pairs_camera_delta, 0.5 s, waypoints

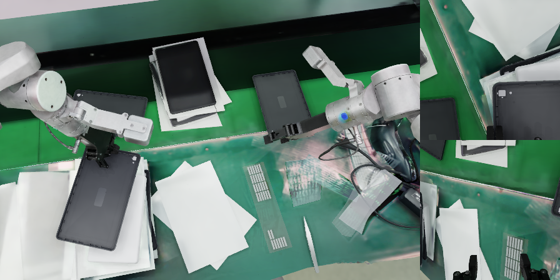R 149 -4 789, -64 28 71, 74 -2 68, 50. L -205 19 769, 25 37 90, -20 93 -32, 2. Camera 852, 0 -38 -92

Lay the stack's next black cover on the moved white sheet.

R: position x=+0 y=+0 z=+0 grip=+1 | L: position x=+99 y=+15 z=+5 rotation rx=-2.3 ry=-10.3 rz=-21.5 grip=-2
